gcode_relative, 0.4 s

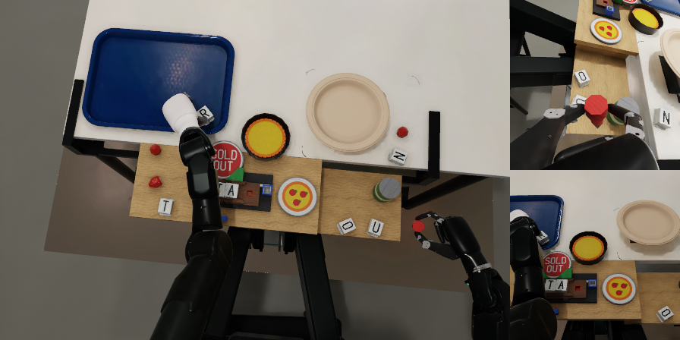R 371 -328 119, 18 71 -68, 96 2 27, 25, tips 0 102 182, 1 142 180, -8 100 123, -30 101 120, -51 110 120. L 637 251 63, 39 -32 -87, 72 69 7, 56, tips 13 99 186, 12 167 185, 14 106 127, 37 110 123, 59 116 121. Camera 226 54 1233, 22 2 -98, 9 -100 0

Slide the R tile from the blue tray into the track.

T1 G91 G1 X0.0 Y0.0 Z0.0 A0.0 B0.0 C0.0 S9.4
T2 G91 G1 X0.7 Y-4.4 Z-18.2 A-0.2 B0.2 C0.2 S61.8
